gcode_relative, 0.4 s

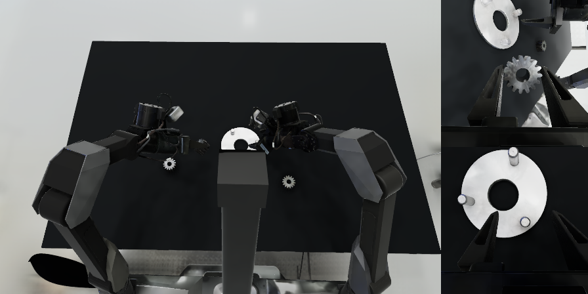R 416 -63 53, 33 52 -78, 81 -58 -4, 62. L 347 114 144, 19 -79 -58, -36 -61 71, 42. Camera 19 33 923, 39 2 -92, 2 -100 -2

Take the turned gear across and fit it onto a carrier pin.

T1 G91 G1 X7.0 Y8.6 Z45.8 A13.7 B-7.1 C2.2 S62.1
T2 G91 G1 X47.0 Y1.8 Z28.9 A-12.0 B6.5 C2.4 S27.6
